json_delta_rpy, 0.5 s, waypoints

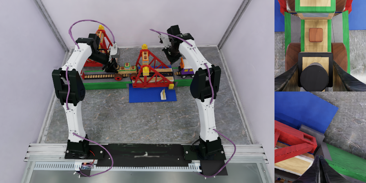R 519 -177 100, 39 10 -91, 47 -88 10, 0. L 442 152 138, 0 -79 -61, -100 0 0, 31. Camera -110 4 850, 49 3 -87, 1 -100 -3

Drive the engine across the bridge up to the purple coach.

{"right": {"position": {"x": -0.1, "y": 0.0, "z": 0.3}}, "left": {"position": {"x": 0.1, "y": -8.1, "z": -0.5}, "rotation": {"roll": 2.5, "pitch": 0.1, "yaw": 1.3}, "grip": 0.20}}
